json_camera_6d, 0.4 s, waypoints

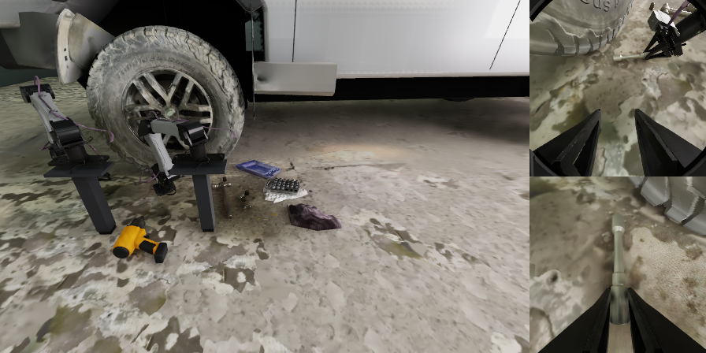R -571 84 1367, -46 33 82, 75 -35 56, 21. L -819 0 1274, 60 37 71, 58 41 -70, 45. Camera 789, 0 -86 -51
{"right": {"position": [-0.571, 0.084, 1.367], "rotation": [-0.472, -0.877, 0.090, 0.751, -0.346, 0.563], "gripper": 0.021}, "left": {"position": [-0.819, 0.000, 1.274], "rotation": [0.546, -0.837, -0.033, 0.582, 0.407, -0.704], "gripper": 0.045}}

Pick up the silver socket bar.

{"right": {"position": [-0.566, 0.064, 1.361], "rotation": [-0.599, -0.781, -0.177, 0.382, -0.473, 0.794], "gripper": 0.000}, "left": {"position": [-0.819, -0.001, 1.274], "rotation": [0.552, -0.833, -0.035, 0.579, 0.414, -0.702], "gripper": 0.045}}
